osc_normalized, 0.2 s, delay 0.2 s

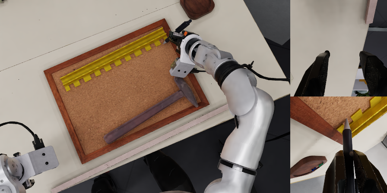R 422 -245 64, 69 13 -71, 35 80 48, 12. L 217 240 116, -2 9 -100, -100 -3 2, 40. Camera 136 -35 850, 19 -8 -98, -39 -92 0

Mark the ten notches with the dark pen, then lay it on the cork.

[-0.027, 0.061, 0.033, 0.142, 0.125, -0.095, 1.00, 0.000, 0.000, 0.000, 0.000, 0.000, 0.000, 0.01]
